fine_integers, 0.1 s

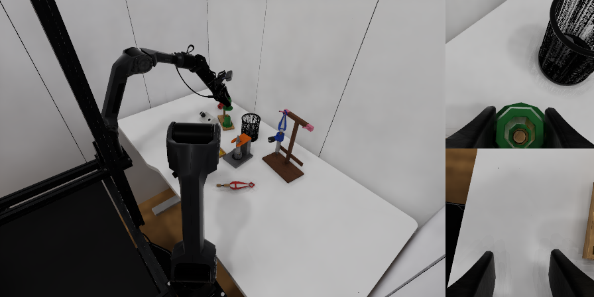R 175 54 49, -11 56 -82, 99 17 -1, 36. L 517 220 137, 42 -47 -78, -70 -71 4, 30. Camera -83 -512 696, 46 59 -67, 79 -61 0
17490,5357,4948,-16959,-20041,-5158,3623,51675,22014,13729,25161,-10126,8671,2961

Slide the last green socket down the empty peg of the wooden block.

17507,5356,4945,-16960,-20041,-5161,3682,52948,24740,13159,25371,-9638,9158,0
